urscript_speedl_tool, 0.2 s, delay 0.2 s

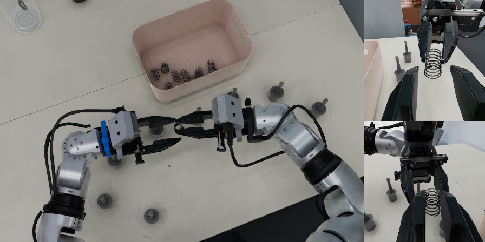R -1 784 246, -99 15 -4, -4 -1 100, 14. L -16 799 243, 98 7 21, 21 -2 -98, 33. Camera 954, 0 95 31, 100 0 0

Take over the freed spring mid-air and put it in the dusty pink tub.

speedl(in_tool([-0.005, 0.176, -0.019, -0.79, -0.46, 0.21]), a=5) # right
rq_move(255) # right
speedl(in_tool([-0.013, 0.043, -0.223, 0.81, -0.09, -0.08]), a=5) # left
rq_move(147) # left
